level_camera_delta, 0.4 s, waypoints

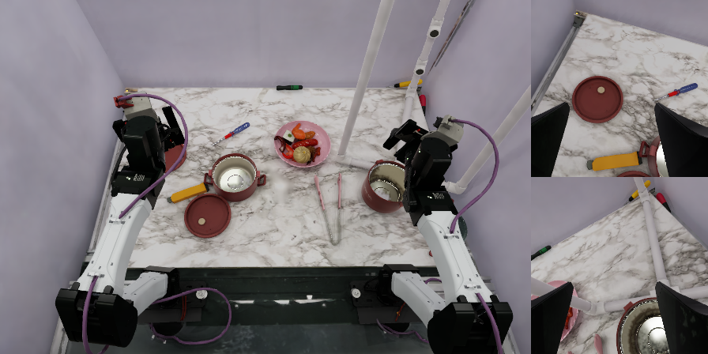R 390 709 520, 30 19 94, 90 29 -34, 86. L -274 685 527, -25 27 93, 95 -9 28, 86. Camera 972, 1 87 49, 100 -1 0

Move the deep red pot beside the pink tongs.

R512526487472493500483
